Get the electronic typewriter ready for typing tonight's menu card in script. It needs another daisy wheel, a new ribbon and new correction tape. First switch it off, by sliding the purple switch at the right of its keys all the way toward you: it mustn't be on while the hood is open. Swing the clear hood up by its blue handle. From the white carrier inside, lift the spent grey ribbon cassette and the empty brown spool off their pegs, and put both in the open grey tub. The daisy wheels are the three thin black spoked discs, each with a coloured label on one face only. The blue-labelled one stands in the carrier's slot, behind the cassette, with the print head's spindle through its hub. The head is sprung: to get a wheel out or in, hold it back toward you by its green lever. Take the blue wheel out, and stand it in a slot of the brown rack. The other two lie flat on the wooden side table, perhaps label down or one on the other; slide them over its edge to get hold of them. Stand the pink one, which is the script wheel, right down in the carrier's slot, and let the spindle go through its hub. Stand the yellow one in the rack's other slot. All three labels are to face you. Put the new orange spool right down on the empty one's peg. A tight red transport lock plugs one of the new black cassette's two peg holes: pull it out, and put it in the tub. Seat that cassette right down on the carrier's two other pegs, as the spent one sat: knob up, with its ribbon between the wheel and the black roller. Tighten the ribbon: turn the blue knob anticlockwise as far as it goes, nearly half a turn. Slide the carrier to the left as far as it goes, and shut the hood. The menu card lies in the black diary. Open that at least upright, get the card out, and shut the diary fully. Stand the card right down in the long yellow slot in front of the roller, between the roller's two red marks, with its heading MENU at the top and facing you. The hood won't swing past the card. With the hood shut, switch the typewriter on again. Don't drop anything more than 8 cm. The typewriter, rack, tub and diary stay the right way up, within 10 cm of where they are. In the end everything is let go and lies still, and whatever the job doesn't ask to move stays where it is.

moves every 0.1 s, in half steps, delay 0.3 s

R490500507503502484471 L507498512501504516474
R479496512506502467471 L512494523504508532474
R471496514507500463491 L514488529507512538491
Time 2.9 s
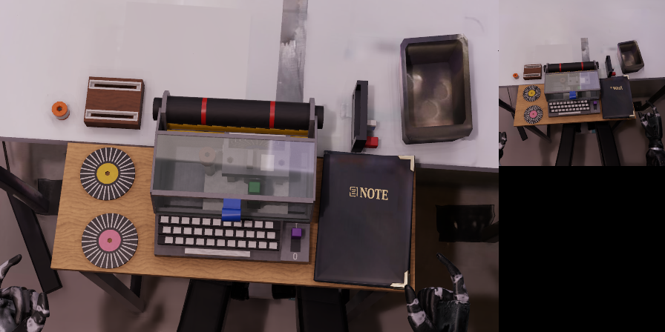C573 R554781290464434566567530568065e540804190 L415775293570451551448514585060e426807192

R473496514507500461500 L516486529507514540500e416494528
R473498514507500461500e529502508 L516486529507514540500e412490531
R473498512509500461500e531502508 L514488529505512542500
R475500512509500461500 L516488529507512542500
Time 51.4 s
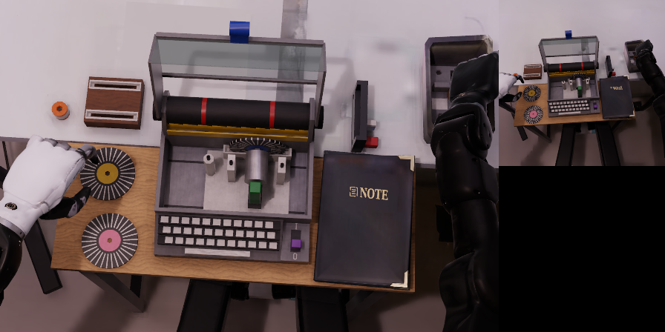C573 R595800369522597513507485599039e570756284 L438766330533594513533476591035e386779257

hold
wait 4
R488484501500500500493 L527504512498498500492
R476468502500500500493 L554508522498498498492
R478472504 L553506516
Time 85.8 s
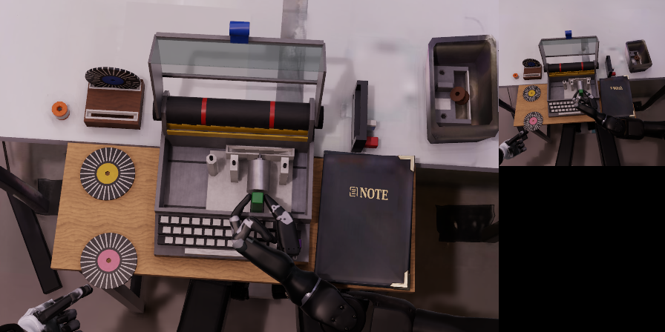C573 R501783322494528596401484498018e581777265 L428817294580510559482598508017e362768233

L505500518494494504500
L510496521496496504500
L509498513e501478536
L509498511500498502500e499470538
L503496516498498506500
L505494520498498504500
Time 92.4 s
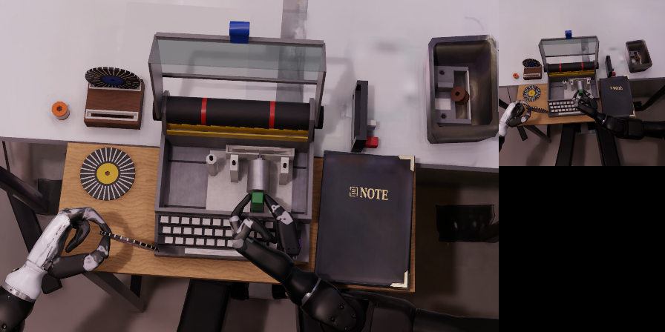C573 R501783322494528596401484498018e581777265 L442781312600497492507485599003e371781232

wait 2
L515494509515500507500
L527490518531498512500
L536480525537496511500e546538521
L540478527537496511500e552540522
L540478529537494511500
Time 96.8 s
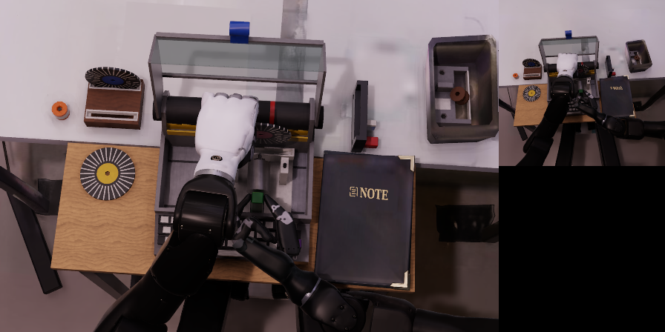C573 R501783322494529596401484498018e581777265 L496771351526594521509477597003e452779272

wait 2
L504512500497496514500
L506524500496492526500
L510528499497496518500
L510524497e534512475
L502522500e536516469
L508524493
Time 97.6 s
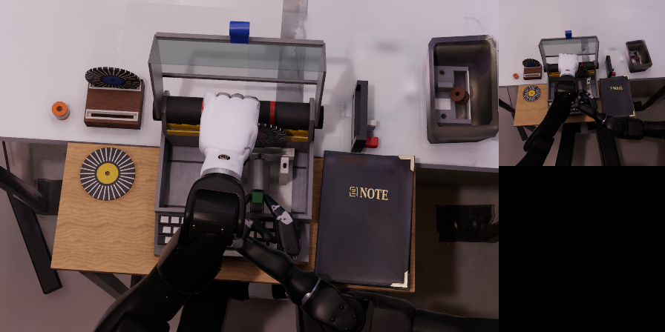C573 R501783322494529596401484498018e581777265 L497774351513597520509479597003e454778272

L506520496
L500518500
L500520498e523508480
L502522498e524510478
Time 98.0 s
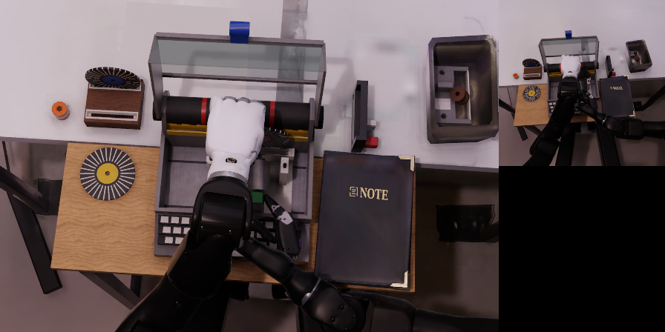C573 R501783322494529596401484498018e581777265 L497776351513597520509478597003e458780268

L508518493
L504512496
L500506500
hold
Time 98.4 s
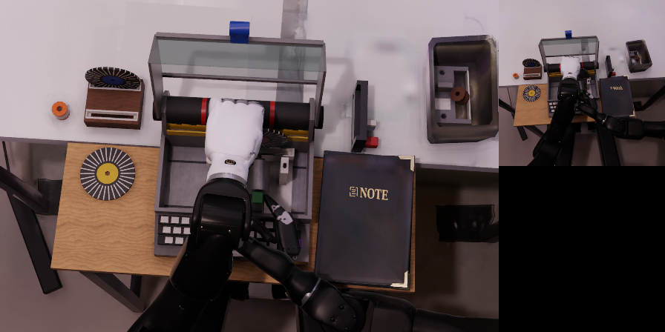C573 R501783322494529596401484498018e581777265 L497779351513597520509479597003e460781266

hold
hold
L502506500498498498500
L502512500498496496500
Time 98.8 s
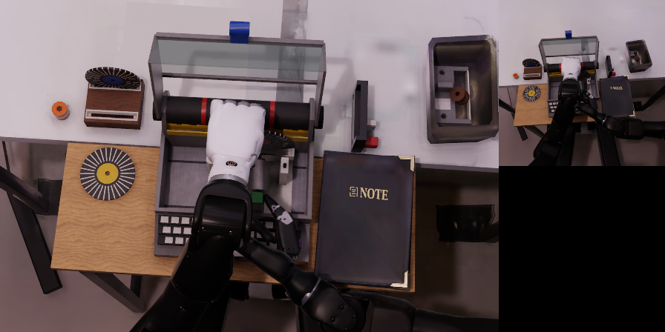C573 R501783322494529596401484498018e581777265 L497780351513597520508479597003e460782266

L502516498
L500520498
L500522500
L500520500
L502518498e511508485
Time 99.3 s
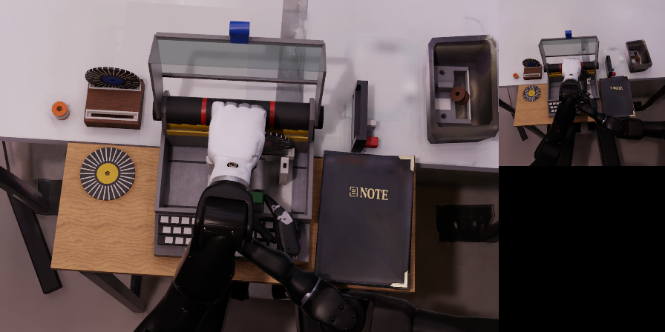C573 R501783322494529596401484498018e581777265 L497782351514597520507479598003e461782265

L500518498e511508485
L502516498
L500516498
L500516500
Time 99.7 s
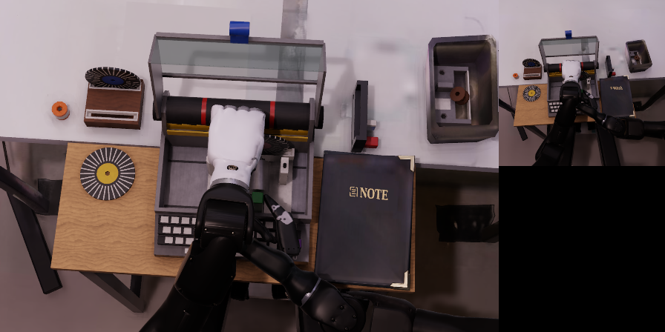C573 R501783322494529596401484498018e581777265 L498785351515597520506479598003e462784263

L500516500
L502510498
L502504498
hold
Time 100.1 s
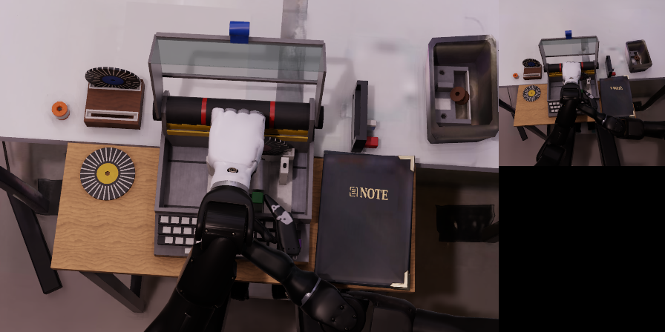C573 R501783322494529596401484498018e581777265 L497788351514597520506479598003e462784262

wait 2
L500502500500500498516
L500500500500500498516
L500500500500500500508
hold
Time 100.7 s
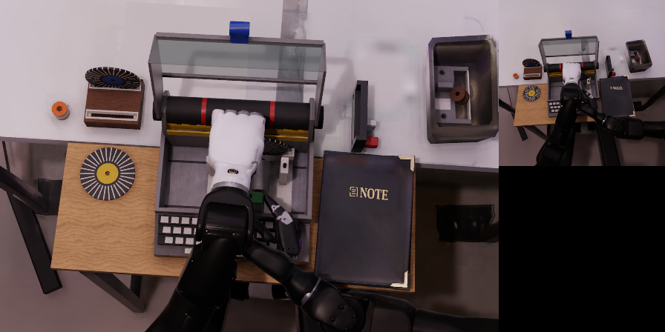C573 R501783322494529596401484498018e581777265 L497789351514597520506479598004e462785261

hold
hold
L498484500
L498468500
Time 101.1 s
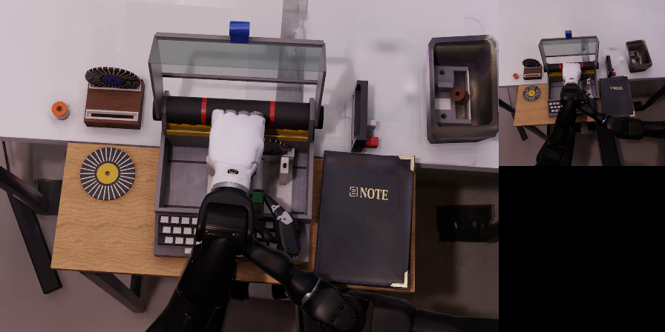C573 R501783322494529596401484498018e581777265 L497789351514597520506479598010e462785262

L496458500
L498456502
L498472502
L498486502
L496496502
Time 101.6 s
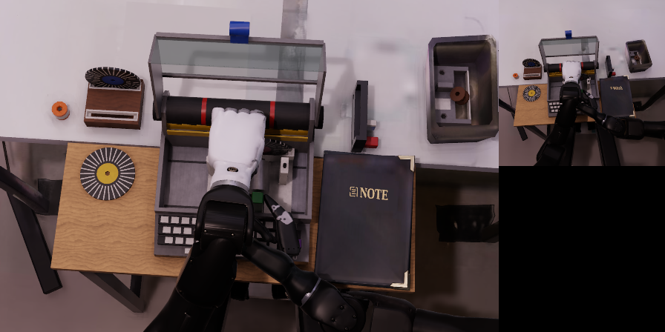C573 R501783322494529596401484498018e581777265 L498783350516597518507480598010e463783263

L496498502
hold
hold
hold
hold
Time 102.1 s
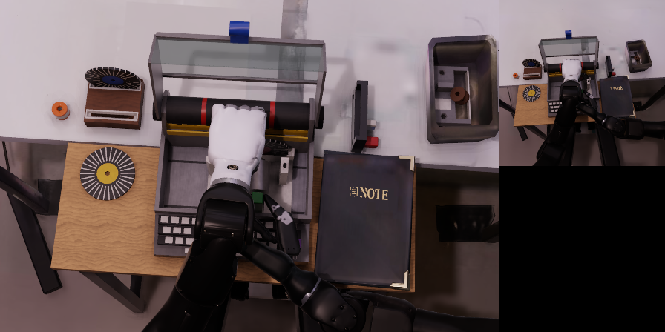C573 R501783322494529596401484498018e581777265 L498782350515597519507480598010e463783263

R498498506 L469496492498504500487
R497496512 L443492484496508502487
R497494512 L441496488
R499494512 L437504489498504502500
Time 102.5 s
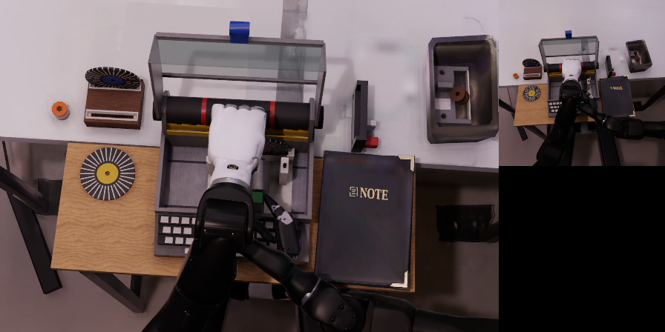C573 R501783323494529596401484498018e580777265 L497781349515597519509480598003e461783264

R501496512 L435508483496508502500
R501494512 L422510482496506504500
R501494508 L443510490
R501494510 L447516492496502504500e446514500
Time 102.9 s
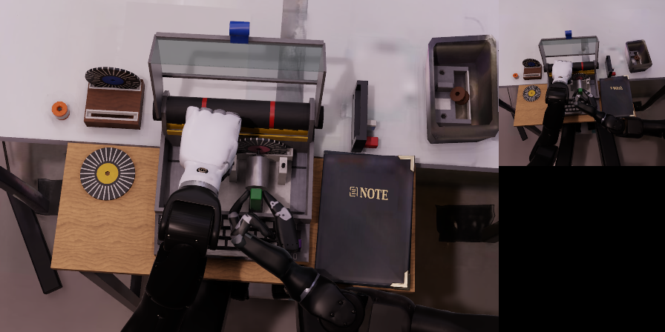C573 R500783324494529595401485498018e580776266 L485780346514598516514482597000e453786264

R501494512 L443522486494508504500e436516497
R501494514 L423528486494506506500
R501494510 L443522492
R500496506 L447526494494502504500
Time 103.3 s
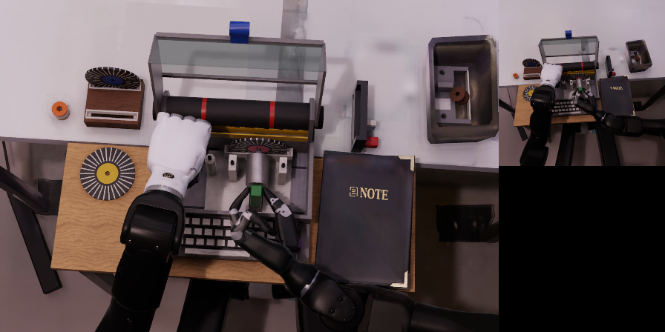C573 R500783326494529595401485498018e580776266 L475782344512598513519485597000e444789264

R500494504 L445530492492508505500
R500494504 L429536493490506507500
R502496504 L446526498492502505500
R502494504 L450528506490502507500
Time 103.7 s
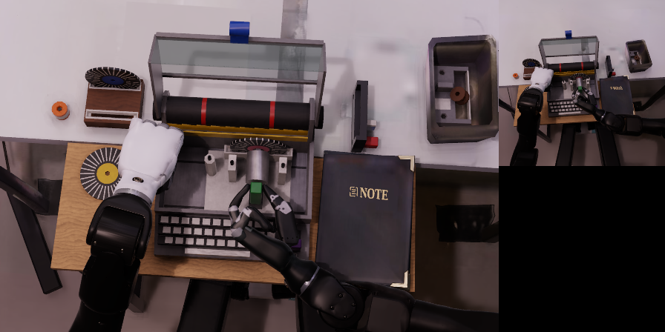C573 R500783326493529595401485498018e579775267 L464786343510599509523489597000e434791263

R500494504 L449536514488506507500
R500496504 L437540519487506509500e425480514
R502496504 L436540527485504509500e425470520
R502496502 L440540531487504511500
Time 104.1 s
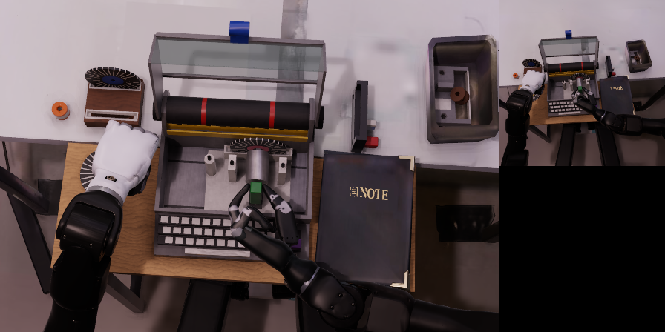C573 R500783327493529595401485498018e579775267 L454793343506600502527497596000e424791264

R502496502 L456534527489504509500
R502496502 L470526522490504507500
L487512513494502502500e469476514
L491510511494502502500e467474515
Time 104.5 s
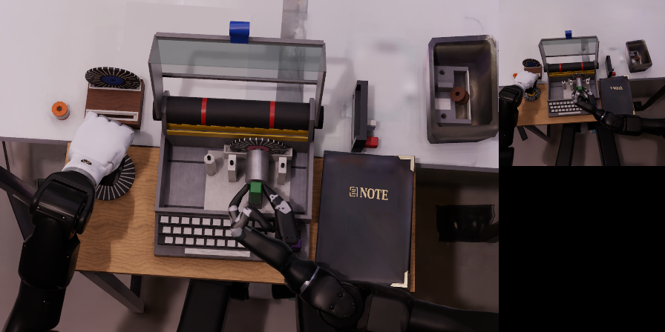C573 R500783327493529595401485498018e579775267 L443802348500600492529508595000e414786267

L483514513494502504500
L483516513494502504500
L491512509
L494510506496502500500
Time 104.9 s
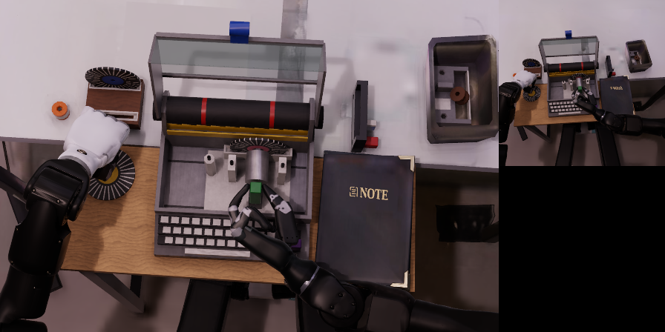C573 R500783327493529595401485498018e579775267 L440805351497599487531513594000e410782269

L496510506494502500500e483480511
L495510508e481476513
L487508511498500504500
L490506507
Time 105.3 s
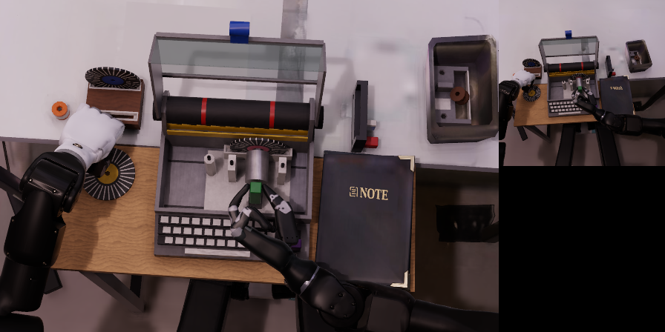C573 R500783327493529595401485498018e579775267 L439808352496598483533517593000e409780271

hold
hold
hold
hold
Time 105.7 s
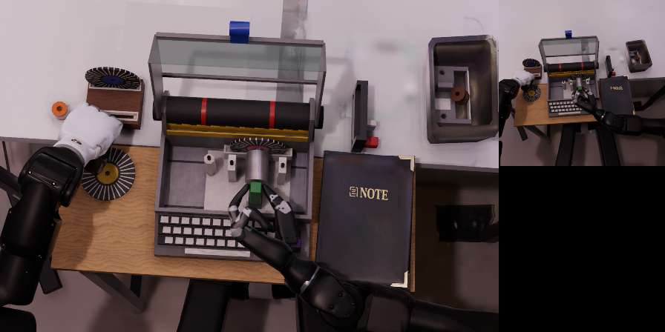C573 R500783327493529595401485498018e579775267 L437809353493598482532519593000e407778273

hold
hold
hold
R500500500500500500523 L502514498
R500500502500500500523 L504530498
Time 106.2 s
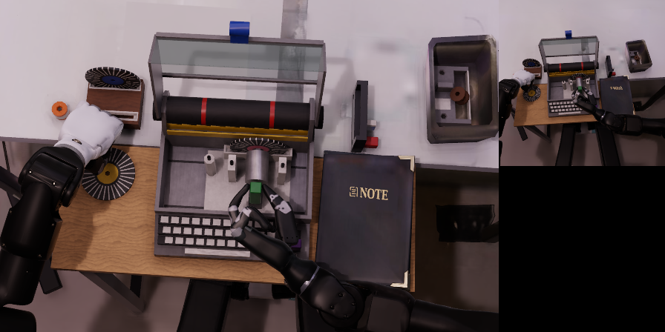C573 R500783327493529595401485498018e579775267 L437809353494598482532519593000e407778272

R500500502500500500512 L504538496
R502502502500502500505 L502542494
R505502484 L501526492e492500497
R507500463 L497522486494500502500e488498497
R507498453 L491522457492502505500
